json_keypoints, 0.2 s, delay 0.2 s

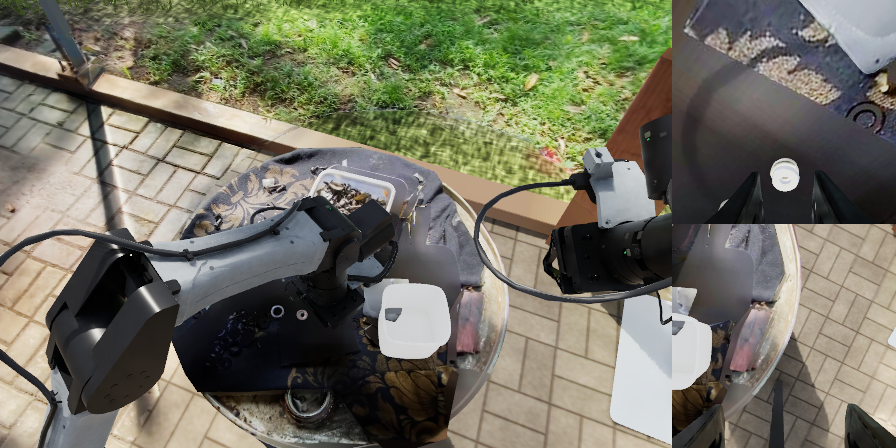R 280 -282 258, 41 5 -91, 16 -99 2, 59. L 293 10 23, -1 1 -100, -72 -70 0, 27. Camera 19 -24 696, 55 4 -83, 8 -100 0
{"right": {"points": [231.4, -287.5, 367.8, 273.9, -242.8, 257.4, 286.7, -321.0, 259.2]}, "left": {"points": [294.1, 9.3, 143.2, 276.2, -6.0, 23.3, 309.7, 26.6, 23.2]}}

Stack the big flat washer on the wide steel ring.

{"right": {"points": [231.3, -287.5, 367.8, 273.8, -242.3, 257.5, 286.8, -321.4, 259.3]}, "left": {"points": [296.0, 9.3, 145.7, 277.0, -5.9, 25.8, 310.7, 26.9, 25.5]}}
